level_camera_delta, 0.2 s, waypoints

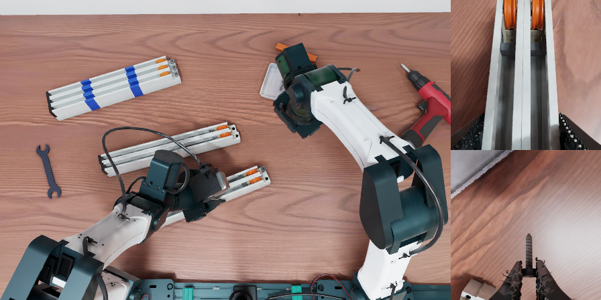R 126 815 366, -4 98 18, 63 16 -76, 11. L -54 858 208, 66 70 26, 36 0 -93, 42. Camera 900, -4 94 34, 100 4 0

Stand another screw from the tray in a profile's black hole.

R490477486496508515489 L500500500500500500458
